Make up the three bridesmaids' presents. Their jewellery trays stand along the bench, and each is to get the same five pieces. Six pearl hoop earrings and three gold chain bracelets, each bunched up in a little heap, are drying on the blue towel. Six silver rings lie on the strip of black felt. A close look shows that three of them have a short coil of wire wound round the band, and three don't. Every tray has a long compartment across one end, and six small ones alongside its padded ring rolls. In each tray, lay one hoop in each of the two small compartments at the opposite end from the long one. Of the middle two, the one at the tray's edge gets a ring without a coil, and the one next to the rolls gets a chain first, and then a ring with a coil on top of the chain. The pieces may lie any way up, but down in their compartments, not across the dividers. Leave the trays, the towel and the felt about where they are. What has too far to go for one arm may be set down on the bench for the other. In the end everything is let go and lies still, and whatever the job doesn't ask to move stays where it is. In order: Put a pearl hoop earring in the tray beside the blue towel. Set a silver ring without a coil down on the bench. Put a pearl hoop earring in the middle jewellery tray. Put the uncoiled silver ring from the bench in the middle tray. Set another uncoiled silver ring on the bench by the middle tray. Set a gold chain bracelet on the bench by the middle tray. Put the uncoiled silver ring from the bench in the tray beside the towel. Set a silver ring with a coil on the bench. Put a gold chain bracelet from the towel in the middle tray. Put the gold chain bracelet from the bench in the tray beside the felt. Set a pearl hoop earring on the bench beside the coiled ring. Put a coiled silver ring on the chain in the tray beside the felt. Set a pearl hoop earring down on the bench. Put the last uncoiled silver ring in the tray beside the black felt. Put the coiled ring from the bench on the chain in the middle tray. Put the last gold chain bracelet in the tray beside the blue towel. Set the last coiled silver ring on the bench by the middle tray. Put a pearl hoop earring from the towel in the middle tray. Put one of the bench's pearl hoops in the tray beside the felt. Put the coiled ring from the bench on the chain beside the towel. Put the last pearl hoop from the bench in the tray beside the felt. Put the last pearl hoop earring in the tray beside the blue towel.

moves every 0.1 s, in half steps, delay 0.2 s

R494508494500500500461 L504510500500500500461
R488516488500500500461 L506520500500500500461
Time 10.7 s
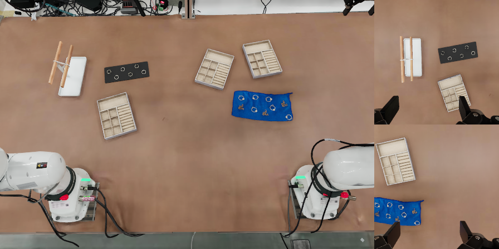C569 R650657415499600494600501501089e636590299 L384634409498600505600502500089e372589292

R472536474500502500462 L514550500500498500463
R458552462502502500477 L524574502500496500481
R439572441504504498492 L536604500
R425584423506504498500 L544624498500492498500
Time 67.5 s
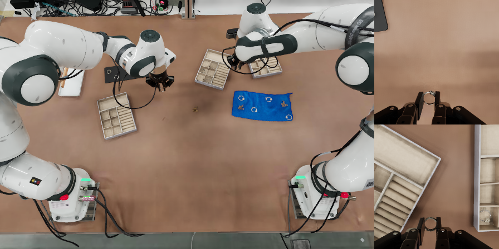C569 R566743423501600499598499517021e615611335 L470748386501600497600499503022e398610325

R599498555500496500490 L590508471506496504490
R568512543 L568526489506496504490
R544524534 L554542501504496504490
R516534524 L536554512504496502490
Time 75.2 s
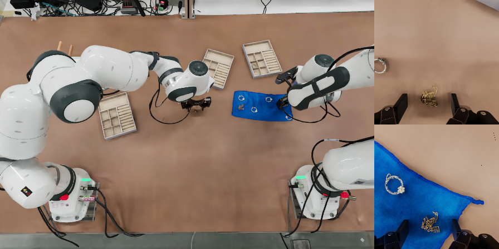C569 R619758375500600500588500548068e632595314 L507759367500600501600500508068e419624324

R502494498 L496500498
R502494498
R502494498
R502494498
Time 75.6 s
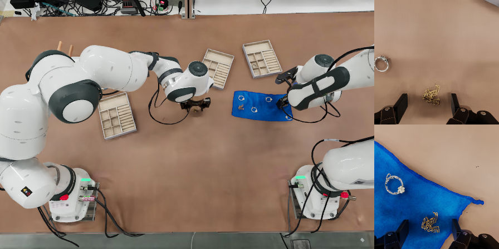C569 R619758375500600500588500548068e632595314 L506759366499600501600501507068e419623324

R502496498
R502496496
R502498496
R502498494
R500500494
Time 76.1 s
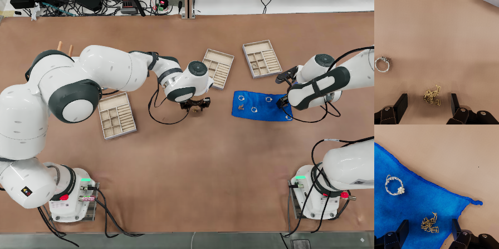C569 R619757375500600500588500548068e632595314 L506759367499600501600501508068e419623324

R500500496
hold
hold
R500500500498502500460 L502500500500500500460
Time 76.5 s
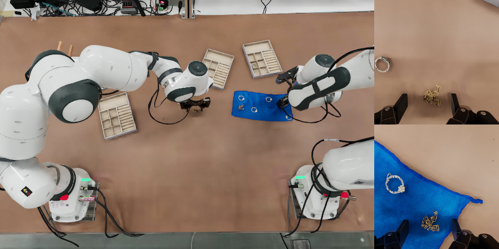C569 R619757374500600500588500548068e632594313 L506759366499600501600501508068e419623324

R500500500498502500460 L500500500500500500460
R500500500498502500460 L500500500500500500460
R500500500498500500460 L500500500500500500460
R500502498498500500463 L500500500500500500468
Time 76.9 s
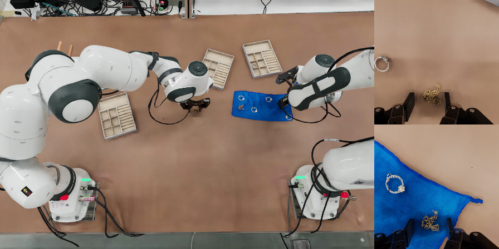C569 R619757374500600500588500548038e632594313 L506759366499600500600501508032e419623324

R500504498498500500472 L500500500500500500475
R498504500498500500474 L500500500500500500475
R498504500500500500474 L500500500500500500475
R498482502500500500474 L500480500
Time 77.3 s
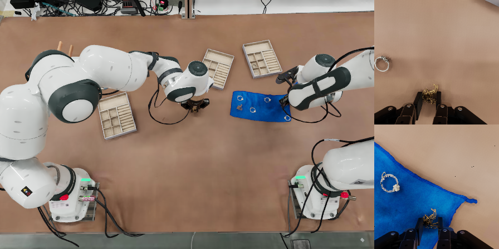C569 R619757374500600500588500548026e632594312 L506759366499600500600501508025e418623324

R498462502 L500460500
R486440508500504500490 L486440498
R472422518502508500490 L472426496
R440420535502514502490 L434426487500496498490
R412424549504522502490 L402432477498494498490
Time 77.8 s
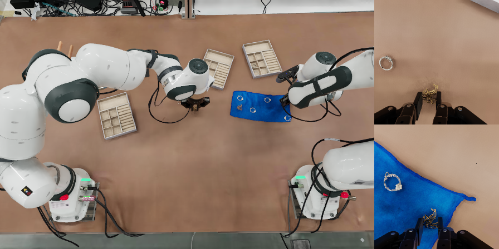C569 R618752374501600498589500547026e631592308 L506753367499600501600501508025e416619322

R375446563502530502490 L364452467498490498490
R347468572502536502490 L342468460498488498490
R333490582500540504490 L326482456498488496490
R327508590500542502490 L320488454498488494490
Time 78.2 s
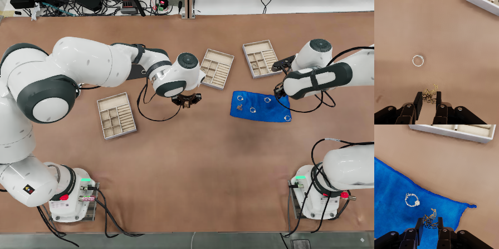C569 R604741381502600500594498533026e628591304 L490745365497600502599503512025e407609317

R327522596498542502490 L320490454498488494490
R327530600496542502490 L322488456500486494490
R327532604496542504490 L326486458502486494490
R327532606496542502490 L328484460502486492490
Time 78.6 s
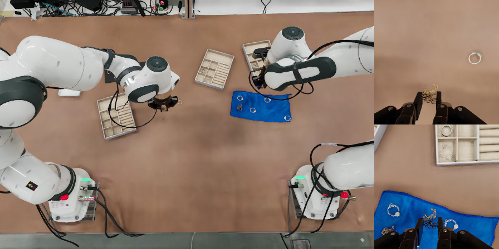C569 R580738392501600501599499511026e623595312 L462745360496600500598504518025e395599309

R333530606498542502490 L332482464504488492490
R335530606498542500490 L332482468504488492490
R343532600500538498490 L342482474506488494490
R351532597500536498490 L354480479506488494490
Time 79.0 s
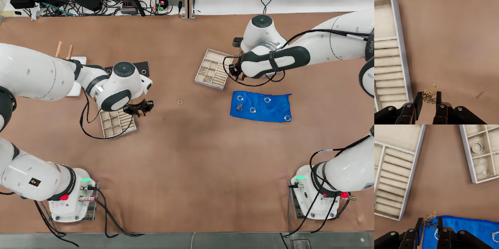C569 R555738404500600500599500488026e614604325 L436746353497600498597504525025e385592298

R371534587500530498490 L378480483506490494490
R387534579500526498490 L398480489506490492490
R417546563500520498490 L430494495508494492490
R437560551500514498490 L454508502508496492490
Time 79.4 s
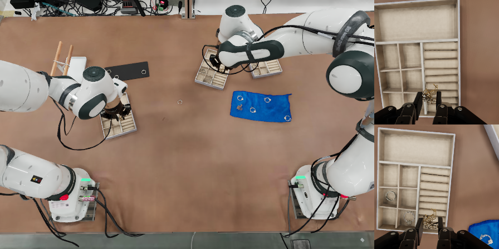C569 R535738414500600499596500471026e605614333 L414745349496600497595504530025e378589289

R462568536500508498490 L480520506506498494490
R478570526 L496526510504498494490
R488562518 L504526516504500494490
R490554514 L508528520504500494490
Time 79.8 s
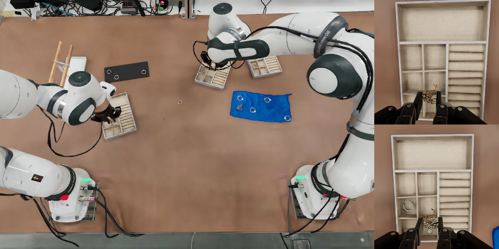C569 R529743419500600498594499465026e599622338 L407747347497600499595503532025e376589286

R490544514 L508528520
R488538514 L508524520
R488534514 L508518520
R488530514 L508512520
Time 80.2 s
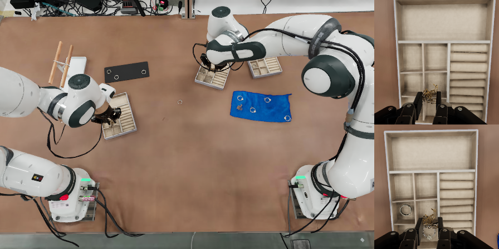C569 R529747419501600497593498464026e598625339 L407750347499600499595502532025e377589289

R488530514 L510506522
R488530514 L510504522
R488530514 L510504522
R488528512 L510504522
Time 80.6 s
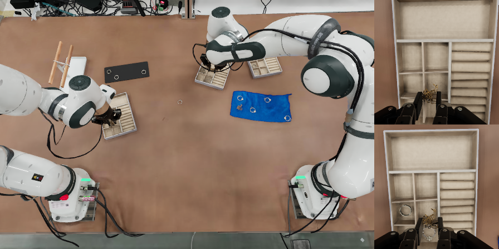C569 R529748419501600497593498464026e598626340 L407751346499600499595502532025e377589291

R492520510 L508504520
R496510506 L506504516
R500500504 L504504512
R502492502 L504502508
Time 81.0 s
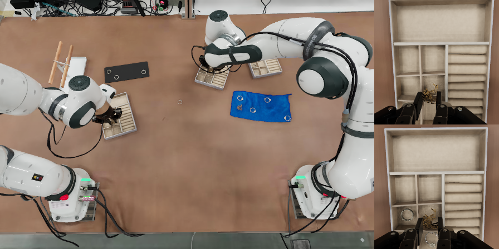C569 R528752420501600499594499465026e597628340 L408751348500600501595500532025e378590292

R502492498
R502494496
R504496494
R504496494 L500498496
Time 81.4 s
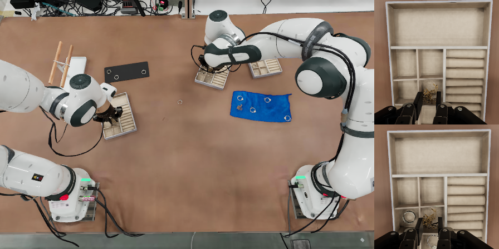C569 R527752421500600499594499465026e596629341 L408752349500600501595500532025e378590294

R504496494 L500498496
R504496494 L500498496
R504496494 L500498496
R504496494 L500498496
R504496494 L500498496
R504498494 L500498496
R504498494 L500498496
R504500494 L500498496
R502500496 L500498496
L498498496
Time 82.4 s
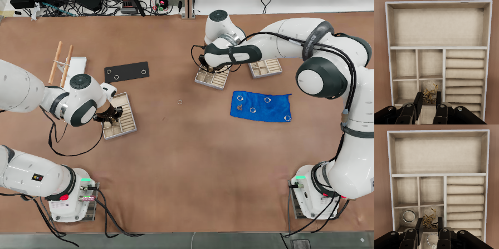C569 R528751421501600499594499465026e597628340 L409752349500600501595500532025e378590294

L498498498
L498498498
L498496498
R500500500500500502540 L498496498500500500540
R500500500500500500540 L498496500500500500540
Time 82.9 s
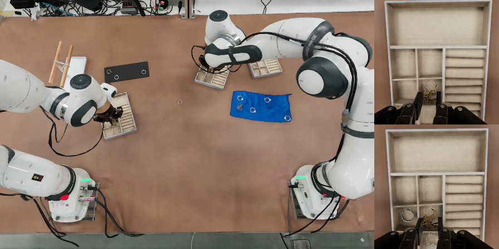C569 R528751420501600499594499465026e597628340 L409752349500600501595500532025e378590294

R500500500500500502540 L498496500500500500540
R500498502500500502534 L498496500500500500532
R500480500500500502522 L498476500500500500519
R500460500500500502510 L498456500500500500506
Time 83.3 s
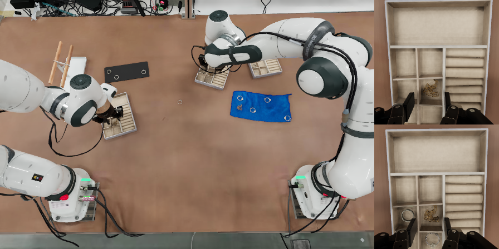C569 R528751420501600499594499465058e597627340 L409752349500600501595500532062e378590293

R508450488500494500500 L496444518
R518446476500486500500 L496438536
R543462448498470500500 L493454580
R565480429498456500500 L493474616
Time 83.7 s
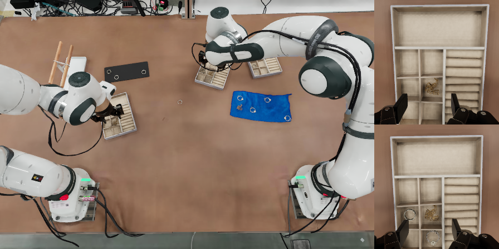C569 R529745421501600500594499466068e599624338 L408747351499600501594501533068e376589289

R585492413498446502500 L490492652
R595498407500440502500 L484510674494502500500
R599498401502436502500 L482526688492504502500
R599494401502436502500 L482538694490504502500
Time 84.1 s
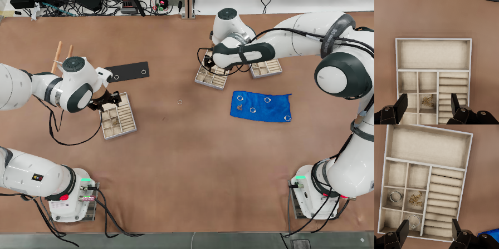C569 R538743410501600498599498488068e605615333 L407738367501600505594498534068e375589290

R597500401504436504500 L484556694490504502500
R595506405504436504500 L484568692490506502500
R587520417504442504500 L484580676492506502500
R577528427504446502500 L484586662492506502500
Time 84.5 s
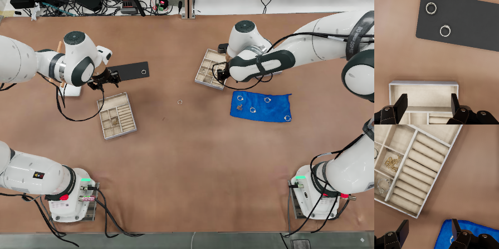C569 R553745395501600498598499519068e612605326 L404739392500600504594499534068e377594306

R555534449504458502500 L487588628492504502500
R534536466504468504500 L489588598494504500500
R514532488504480504500 L493582564494504500500
R500530504504488504500 L494576540494504500500
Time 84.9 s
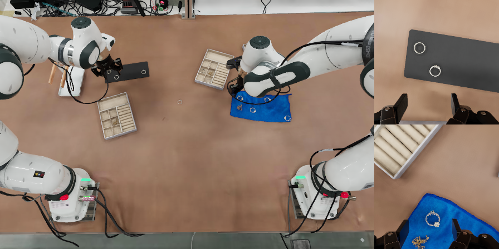C569 R564751384502600498591499540068e617601322 L402747411500600503594499534068e379602322

R492526514504492504500 L494564526496504500500
R488528520504494504500 L494558522
R488528522504496504500 L494550520
R488526524504498504500 L494548520
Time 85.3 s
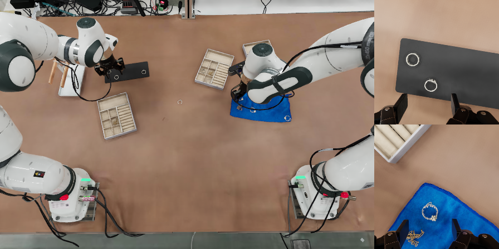C569 R566754381502600498590499544068e617601322 L403752413499600501594500534068e380607328

R488522524 L494544520
R486516522 L494540520
R486512522 L494538520
R484510522 L494536520
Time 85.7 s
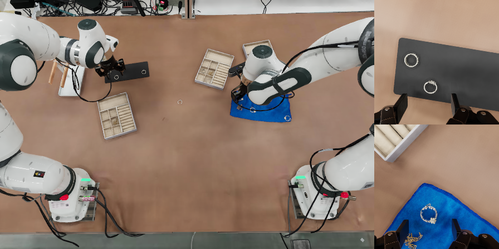C569 R566756382502600498589499545068e617602324 L403754413499600501594500533068e380608329

R484508522 L494536520
R484508522 L494536520
R486508520 L494536516
R490508516 L494532510
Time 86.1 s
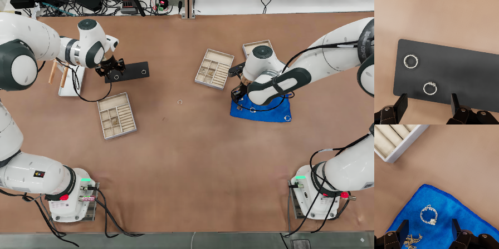C569 R566756382501600499589499545068e617602324 L402754415499600501594500533068e380609330

R492506512 L498522504
R496504506 L502510500
L506498496
L506490494
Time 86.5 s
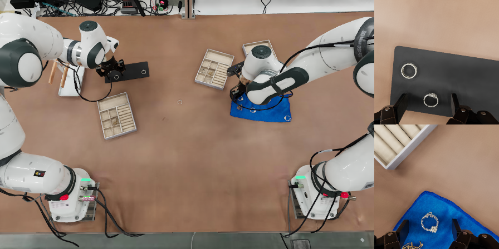C569 R564757384501600500589499545068e616603326 L401760416499600500595501532068e380612334

R502496498 L504488494
R502496498 L500490494
R502496498 L498490494
R502496498 L496490494
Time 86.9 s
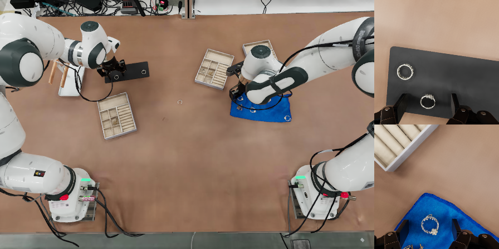C569 R564757385501600500589500545068e616604326 L402760417500600501595500532068e380612334

R502496498 L498492492
R502496498 L498494490
R502496498 L498498488
R502496498 L498500488
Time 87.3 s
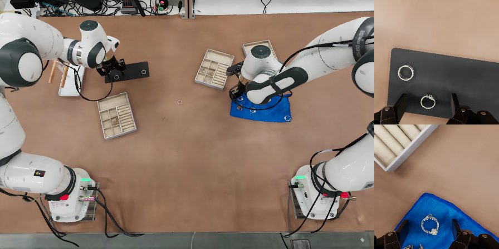C569 R564757385501600500589500545068e616604326 L402759417500600501595500532068e379612334

R502496498 L498500490
R502496498 L498500492
R502496498
R502496498
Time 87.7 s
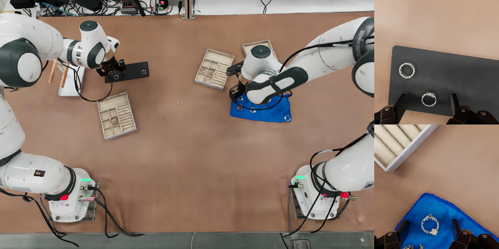C569 R564757385501600500589500545068e616604326 L402759416500600501595500532068e379611333

R502496498
R502496498
R502498498
R502500496
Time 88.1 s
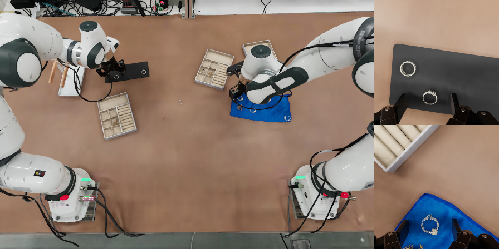C569 R564757385501600500589499545068e616604326 L402758415500600500595500532068e379611333

R502500496
R502500496
R502500498500500500460 L500500502500500500460
R502498498500500500460 L500502502500500500460
R500498500500500500460 L500502502500500500460
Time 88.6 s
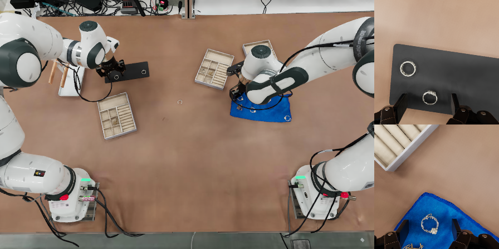C569 R564757384501600500589499545068e616604326 L402758415500600500595500532066e379611333

R500500500500500500460 L500502502500500500460
R500500500500500500463 L500502502500500500467
R500500500498500500472 L500502502500500500475
R500500500498500500474 L500502502500500500479
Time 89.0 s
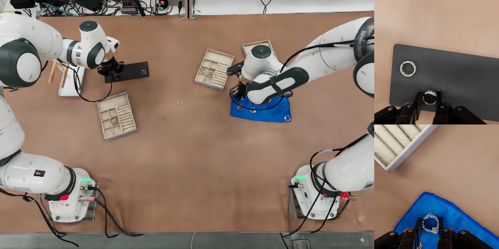C569 R564757384501600500589499545026e616603325 L402758415500600500595500532021e379611333

R500500500498500500474 L500502502500500500478
R500480500498500500474 L500480502500500500479
R500462500 L500460502
R482442498498502500490 L502440484
R466430494498506502490 L504424466
R428446485498516502490 L511422420
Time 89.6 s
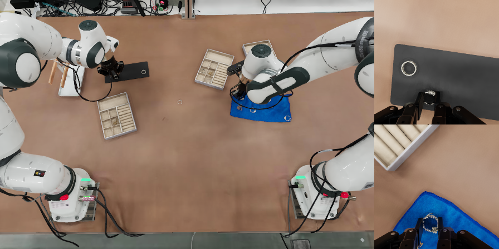C569 R564754385502600500589498545026e616602323 L401756416499600500595500532021e379609331

R396466479498522502490 L513426378
R364486473496528502490 L516446342
R344502472496530504490 L516464322
R336510474494532504490 L518478316
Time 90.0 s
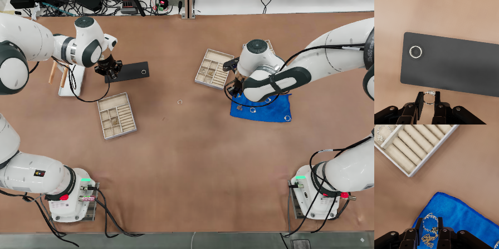C569 R554746382502600502593498537026e614600319 L403746404499600499595501531021e378602321

R334520480494534502490 L520486316
R338526486494534502490 L520488322
R342528492494534502490 L522488328506498496490
R356532497494530500490 L522484344506498496490
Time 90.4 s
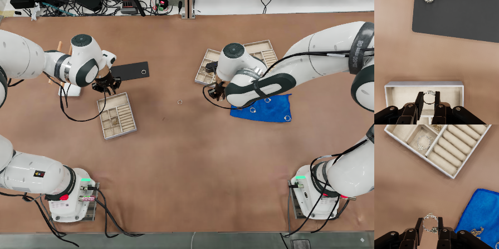C569 R531743376501600502598499521026e606603319 L405745378498600498595503530021e377593305

R368534499496528500490 L519484360506496496490
R396548503496522500490 L517496396506496496490
R422560507496516500490 L515510426506496494490
R452566510496510498490 L514522460506496494490
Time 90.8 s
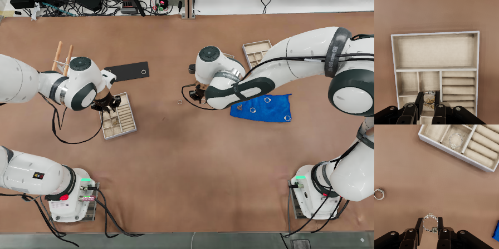C569 R512744373500600501600500507026e597609322 L407745355497600498595504530021e377590292

R474566514496506498490 L514530482504496494490
R484560516 L516528496504496494490
R488550514 L516530504502496496490
R486542512 L516528506
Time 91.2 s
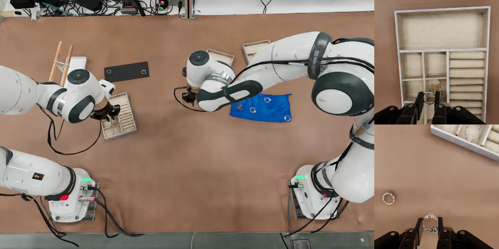C569 R508751372500600500600500503026e592614324 L406748350498600500595502530021e377589289

R484538512 L514526506
R484532512 L514520510
R484528512 L512514512
R484526512 L512508514
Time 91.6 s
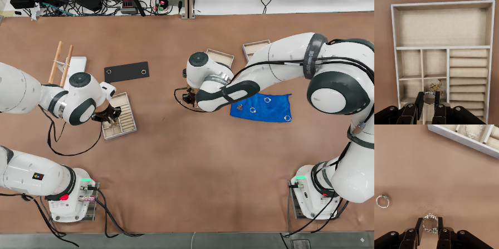C569 R508753373501600499600499503026e591616325 L407751349498600499595502531021e377590292

R484526512 L512506516
R484526512 L512506516
R484526512 L512506516
R486524510 L510506514
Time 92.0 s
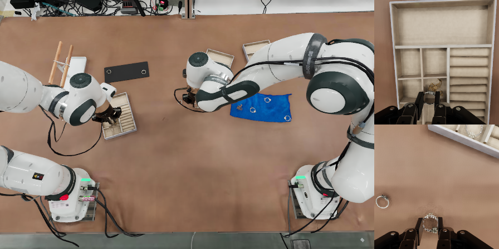C569 R508754373501600499600499503026e590617326 L407751349498600499595502531021e378590293

R488518506 L508506510
R492510504 L506504506
L504502504
R500494502
